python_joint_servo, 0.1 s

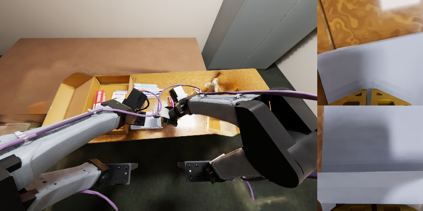R joints 24 100 46 -24 -32 -62, 240 -30 13, -6 55 -83, 100 0 -7, 0. L joints -31 84 42 -33 -5 -20, 247 100 41, 28 -6 -96, -18 -98 1, 0. Camera 53 2 565, 46 -2 -89, -3 -100 1
right.servo_j([0.419, 1.745, 0.802, -0.426, -0.556, -1.083])
right.gripper.move(0.000)
left.servo_j([-0.537, 1.470, 0.740, -0.570, -0.090, -0.353])
left.gripper.move(0.000)

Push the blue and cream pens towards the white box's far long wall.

right.servo_j([0.393, 1.716, 0.786, -0.426, -0.547, -1.087])
left.servo_j([-0.538, 1.488, 0.718, -0.570, -0.088, -0.355])
